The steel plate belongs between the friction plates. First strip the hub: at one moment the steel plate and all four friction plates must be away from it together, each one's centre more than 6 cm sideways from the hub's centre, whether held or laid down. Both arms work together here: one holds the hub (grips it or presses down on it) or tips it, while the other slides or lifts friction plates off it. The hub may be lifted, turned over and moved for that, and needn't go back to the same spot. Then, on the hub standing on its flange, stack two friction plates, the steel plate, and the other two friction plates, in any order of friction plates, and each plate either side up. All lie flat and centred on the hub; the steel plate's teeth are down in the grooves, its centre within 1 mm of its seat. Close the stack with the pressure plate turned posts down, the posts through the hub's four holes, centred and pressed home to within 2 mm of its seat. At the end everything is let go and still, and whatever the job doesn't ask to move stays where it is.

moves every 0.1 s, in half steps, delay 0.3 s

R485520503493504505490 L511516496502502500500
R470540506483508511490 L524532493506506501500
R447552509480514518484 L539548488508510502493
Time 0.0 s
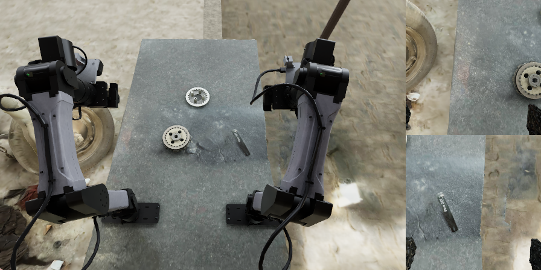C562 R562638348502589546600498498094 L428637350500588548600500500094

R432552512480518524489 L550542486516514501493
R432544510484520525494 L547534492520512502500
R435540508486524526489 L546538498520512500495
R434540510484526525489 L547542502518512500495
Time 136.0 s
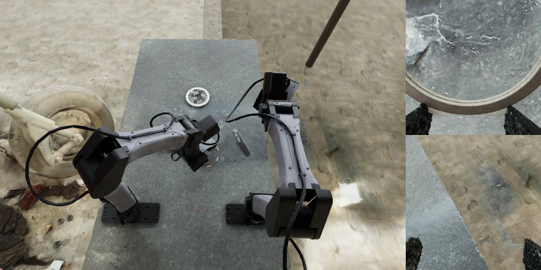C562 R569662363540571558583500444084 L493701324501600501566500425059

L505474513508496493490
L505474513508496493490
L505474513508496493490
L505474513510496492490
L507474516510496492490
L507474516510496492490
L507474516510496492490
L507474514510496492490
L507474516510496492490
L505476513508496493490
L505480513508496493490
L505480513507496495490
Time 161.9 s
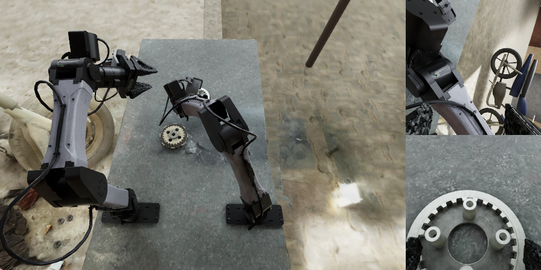C562 R497705408532559574593496464084 L465630365573552544544415527059

R501502516
R499498516
R497496514
R495494513
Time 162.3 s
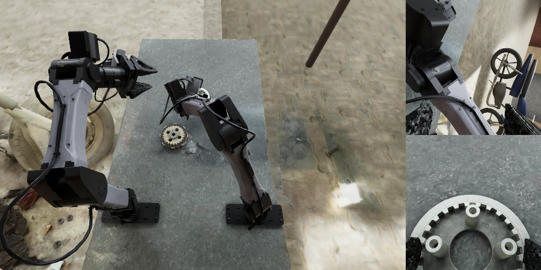C562 R497706410531559574593497463084 L465630365573552544544415527059

R493492513
R494492511
R494492509
R494492507
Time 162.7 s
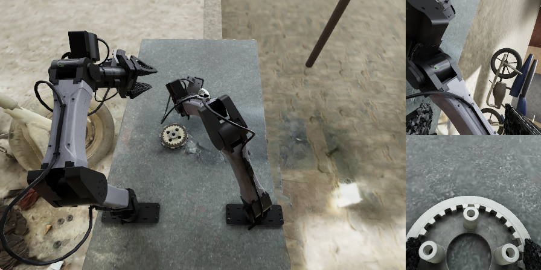C562 R498707411531559574593497463084 L465630365573552544544415527059

R495492505
R497492505
R497492503
R495492503
R495492503
R495492503
R497492503
R497492503
R497492503
R497492503
R497492503
R495492503
R497492503
R496494501
R496492501
R497492503
R498494502
R498494502
R496494501
R498494502
R498494502
R498494502
R498494502
R498494502
R498494502
R498494502
R498494502
R498494502500500500492
R498494502500500500492
R498494502500500500488
R500496500500500500492
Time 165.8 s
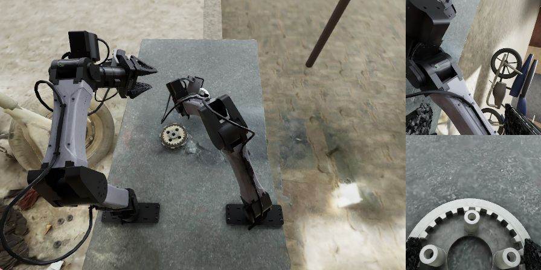C562 R498707411531559575593498463083 L465630365573552544544415528059

R500498500500500500489
R500498498500500498493
R500498498500500498485
R500498498500500500485
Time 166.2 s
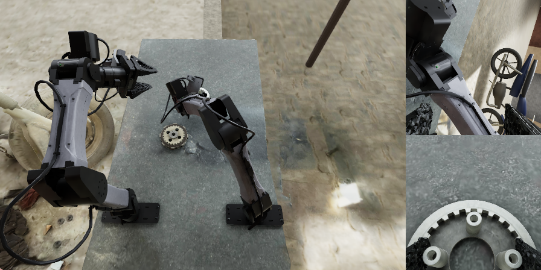C562 R498707412531558575593498464069 L465630365573552544544415528059

R500498498500500500486
hold
R503474497
R504448493498500498490
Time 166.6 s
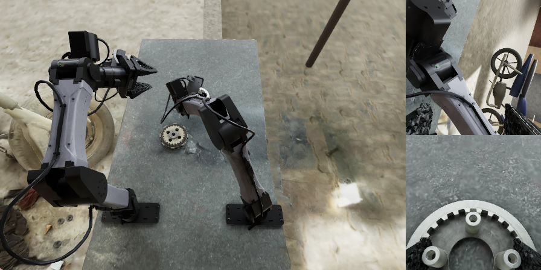C562 R498707412530559575593498464067 L465630365573552544544415528059

R503430486496500499490
R502414482492500500490
R503388486498502510490
R503366495504504519490
R504380489501504531490
R508402483494504540490
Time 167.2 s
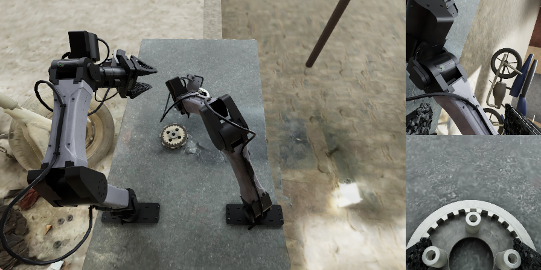C562 R498704410531562572593495465067 L465630365573552544544415528059

R510428473484504546490
R507444469480502547490
R500446463477502548490
R496442462477500550490
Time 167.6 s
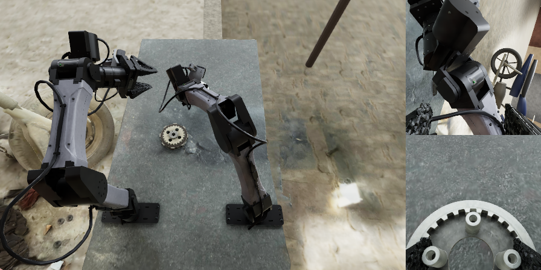C562 R497692410522566571593507465067 L465630365573552544544415528059

R492436463478500553490
R492432463480500555490
R492432463480500555490
R490432463480498555490
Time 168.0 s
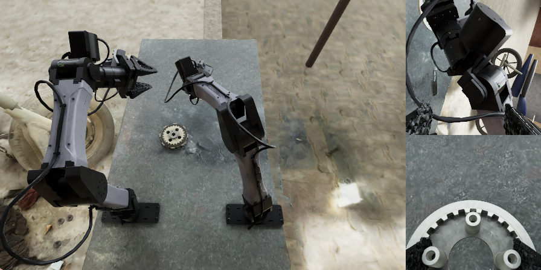C562 R499690407508578562590521462067 L465630365573552544544415528059

R488438463478498553490
R486446462476498552490
R484448460474498554490
R482448459474498554490
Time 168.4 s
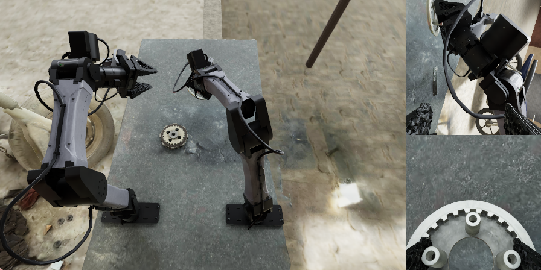C562 R499687404489585552583537458067 L465630365573552544544415528059

R482442459474498554490 L509530506496498501500
R480436459476498554490 L517558514491498504500
R479436465482498543490 L515556514491498504500
R479444463484498537490 L521568517489496504500
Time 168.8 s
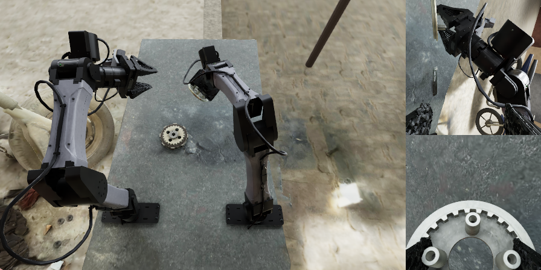C562 R500687400471587540574547452067 L465630365573552544544415528059

R482450459482498535490 L522574521487496503500
R485454456480498535490 L527594524481496504500
R490458459483500531490 L522578523485496503500
R490454459480500535490 L526578524487496503500
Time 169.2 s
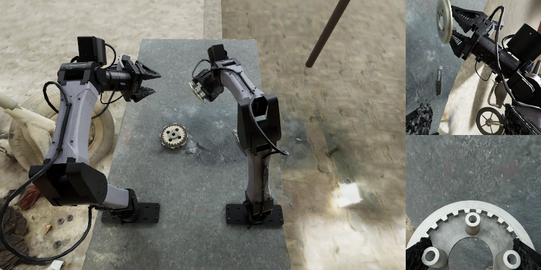C562 R499686398456584532564554446067 L467637366573555541545417532059

R489452457479498539490 L532580521489496504500
R487452454479498539490 L535576518491496504500
R488448452477498542490 L540562533497494503500
R487446448473498547490 L542544550507490504500
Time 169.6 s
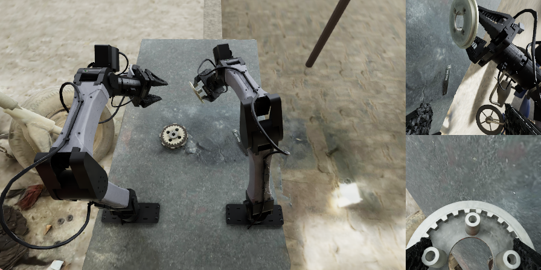C562 R499684396446580527557558442067 L471649368572559536546420539059

R484440452474496554490 L552512560518490502500
R485438456476496552490 L553496558520492500500
R482440459482496545490 L540488550519492498500
R481440457482494547490 L535490544516492499500
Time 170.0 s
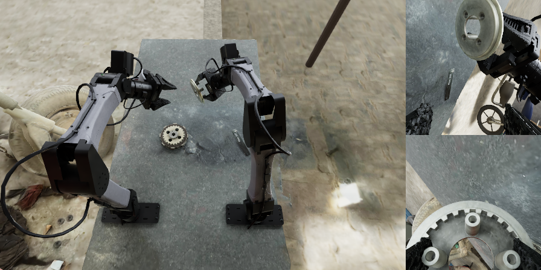C562 R499681395433571522547563437067 L477657372572560535547421540059

R481442455479494549490 L534492540515492499500
R484442462484496544490 L532494533512494501500
R485434464484496548490 L529486527513496499500
R484428462480494553490 L528476522513498499500
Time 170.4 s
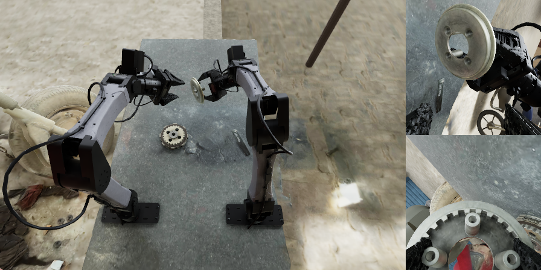C562 R498678392422560516535564431067 L484656377572558539546419535059

R487422466487492550490 L524466520515498497500
R490424471493492543490 L524462520517498498500
R491434474497494532490 L518468520515496499500
R491444474499494524490 L514470519513496499500
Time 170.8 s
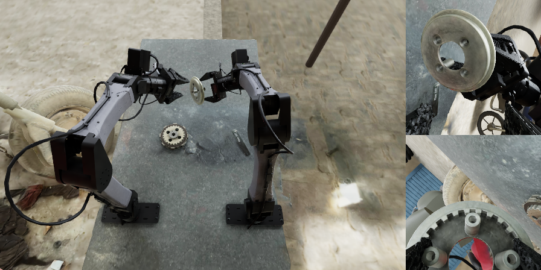C562 R498675390413547512524563426067 L487656379572556540546418533059

R491450474498494520490 L512474519511496498500
R493450474499494516490 L511482517508496500500
R493452474499494516490 L509488514508496500500
R495454474499494514490 L509490514506496499500
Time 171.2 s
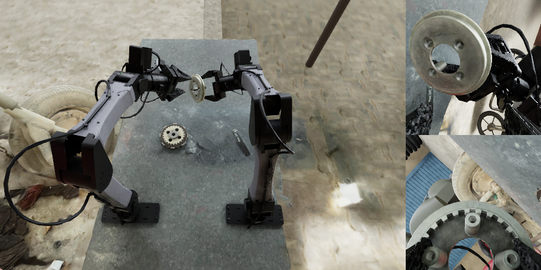C562 R497673390408538511518564425067 L489653380573554541546416530059

R495454474499496514490 L510490512506496499500
R495456474499496514490 L510490512506496499500
R495456474499496514490 L510490512506496499500
R495456474499494514490 L510490512506496499500
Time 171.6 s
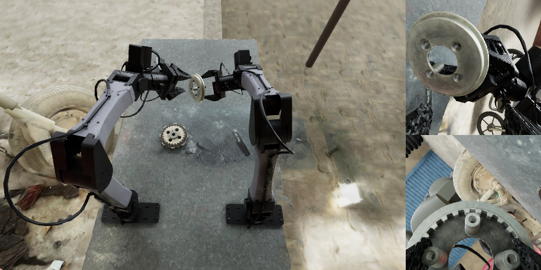C562 R497672390408537511517564425067 L489652380573554542545416529059

R495456474497494514490 L510490512506496499500
R495456474497494514490 L508492512506496499500
R495456474497496512490 L504494509
R495456474497496512490 L501496506
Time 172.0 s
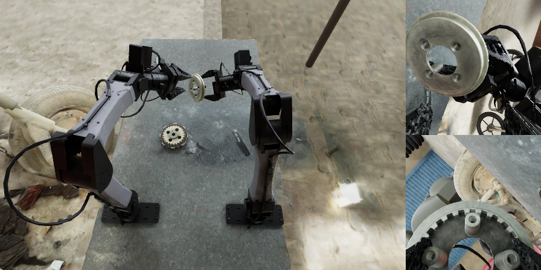C562 R497672390408537511517564425067 L489652380573554542545416529059

R495458474497496512490 L501500504
R495458474497494512490
R495458474497494512490
R495458474497496512490
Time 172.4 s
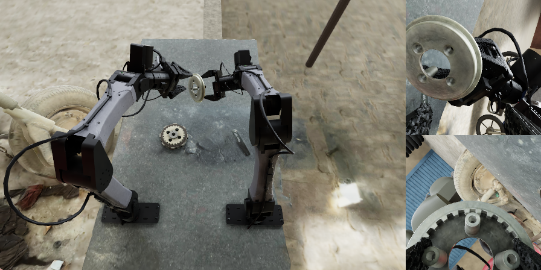C562 R497672390408537511517564425067 L490651382572553544544415528059

R495458474497496512490
R495458474497496512490
R495458474497494512490
R495458474497494512490
R497462477497496512490
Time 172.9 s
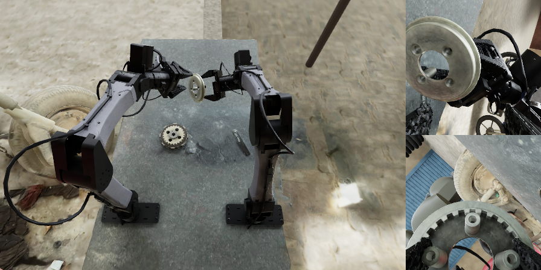C562 R497672390408537511517564425067 L490651382572552545544415528059

R497468477496496509490
R497470477496496509490
R496472479496496509490
R496474479496496509490
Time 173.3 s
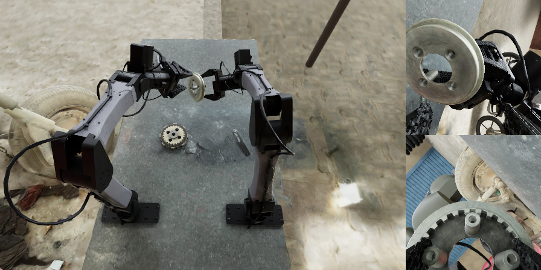C562 R497670390407536511517565426067 L490651382572552545544415528059

R498474479496496509490
R496474479496496509490
R496474479496496509490
R498474479496496509490
R498474479496496509490
R498474479496496509490
R498476479496498507490
R496476479496498507490
R498478481496498507490
R497482487497498505490
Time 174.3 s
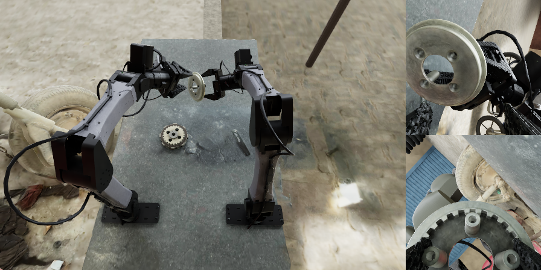C562 R497669389407535510516565426067 L490651382572552545544415528059

R496486489497496505490
R498488489497498505490
R498488489497498505490
R498488489497498505490
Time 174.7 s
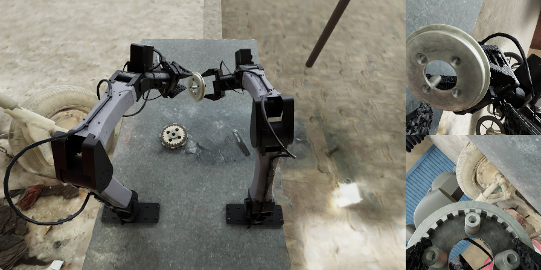C562 R497668388406534510516565426067 L490651382572552545544415528059

R498488489497498505490
R498488489497498505490
R498488489497498505490
R498488489497498505490
R498488489497498505490
R498488489497498505490
R498492491
R499494494
R499498496
hold
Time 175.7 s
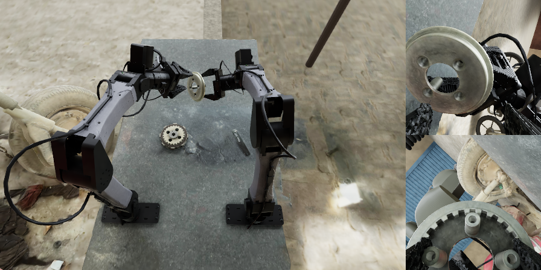C562 R496667388406532509515565425067 L490651382572552545544415528059

hold
L503498503502502500500
L509496508
L512496513504502499500
L510490512507502497500
L511484515509502498500
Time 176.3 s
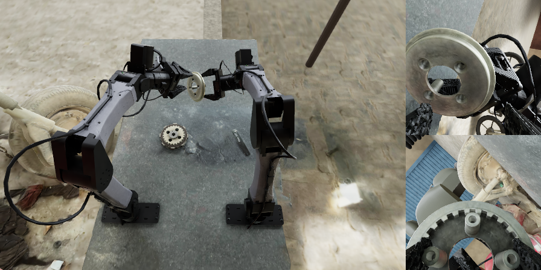C562 R496667387405531509514564425067 L490651382572553545545415528059

L513482515507502497500
L515486516505502497500
L517484516505502497500
L515476517507502495500
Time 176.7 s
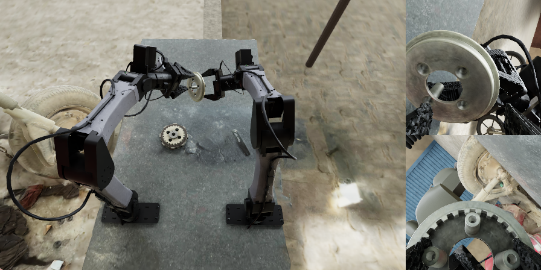C562 R496666387405531509514564425067 L492653383573553544545415528059

L517472518509502496500
L516470520509502496500
L518468520509502496500
L516468520509502496500
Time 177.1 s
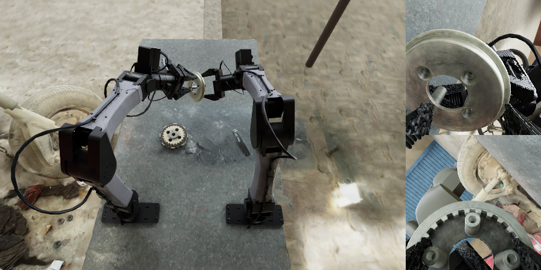C562 R496666387405531509514564425067 L494656383573554542545416529059

L516470520509502496500
L516470520509502496500
L515470517509500496500
L515472517509500496500
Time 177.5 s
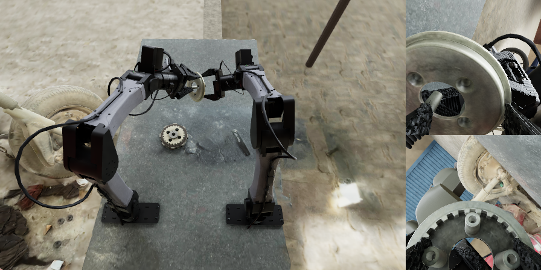C562 R496666387405531509514564425067 L496657385574554541545416529059

L515474517509500496500
L513474517509502496500
L511474517509502496500
R495500497 L509474514509500496500
